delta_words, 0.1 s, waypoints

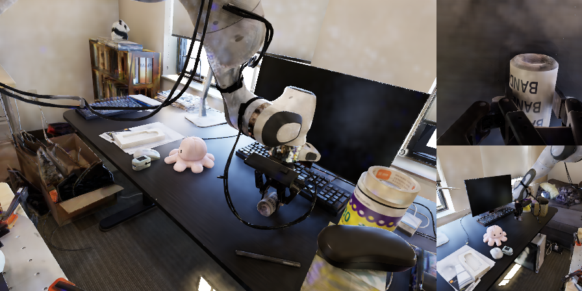R 216 453 565, 1 100 0, -75 0 66, 44. Camera 474, 6 44 89, 99 -13 0

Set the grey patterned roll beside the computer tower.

R left 2 up 6 near 1 cw 1 open 21
